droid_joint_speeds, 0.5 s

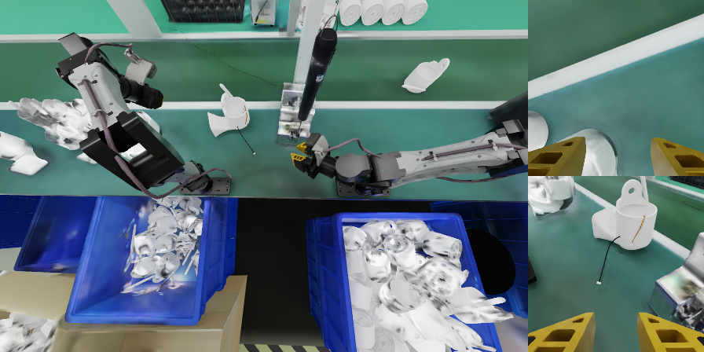R joints 95 45 18 4 38 13, 77 -34 175, 55 78 -31, 82 -57 1, 26. L joints 38 74 69 -58 17 55, 267 461 208, 52 5 -85, -29 -93 -22, 41. Camera -154 53 692, 28 3 -96, 2 -100 -3

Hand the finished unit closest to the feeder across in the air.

[0.00, 0.00, 0.00, 0.00, 0.00, 0.00, 0.72, 0.29, 0.67, 0.78, -0.52, -0.08, 0.61, 0.55]
